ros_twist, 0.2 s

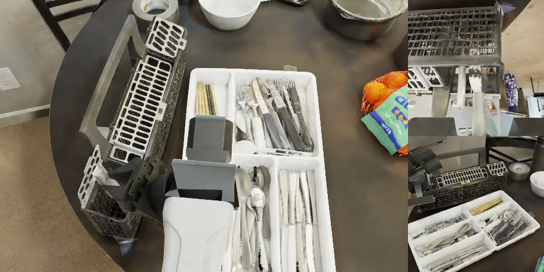R 349 173 223, 15 71 -68, -98 17 -4, 15. Camera 146 -12 759, 49 10 -87, 17 -99 -1

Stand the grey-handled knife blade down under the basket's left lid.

twist: {linear: {x: 0.000, y: 0.054, z: -0.033}, angular: {x: -0.31, y: 0.02, z: 0.04}}
gripper: {position: 0.000}
